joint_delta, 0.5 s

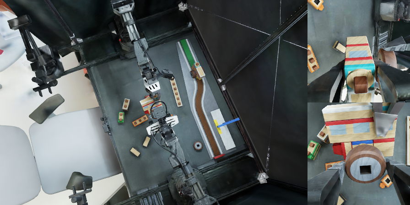R joints 4 -19 23 -3 40 7, -31 -57 264, -3 70 -71, 100 1 -3, 51. L joints -1 -9 16 6 37 -98, -9 8 254, 3 -71 -70, 3 -70 71, 31. Camera -107 -197 1349, 8 18 -98, 93 -37 1

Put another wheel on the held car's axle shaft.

R498510500505487497459 L500500500500500500469
